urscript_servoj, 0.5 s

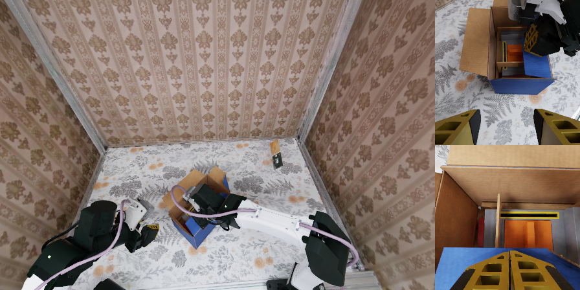R joints 54 91 67 -30 4 5, 250 21 156, 39 43 -82, 74 -68 0, 0. L joints -30 42 55 -56 12 11, 178 167 262, 53 -53 -66, -71 -71 0, 49. Camera -89 -35 896, 67 -4 -74, -7 -100 -1
servoj([0.9494, 1.5889, 1.1699, -0.5303, 0.0699, 0.0956]) # right
rq_move(255) # right
servoj([-0.5168, 0.7348, 0.9623, -0.9690, 0.2008, 0.1834]) # left
rq_move(121) # left

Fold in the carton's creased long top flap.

servoj([0.9498, 1.5719, 1.2066, -0.5925, 0.0691, 0.0964]) # right
rq_move(254) # right
servoj([-0.6088, 0.6988, 0.8520, -0.8517, 0.1275, 0.1133]) # left
rq_move(237) # left
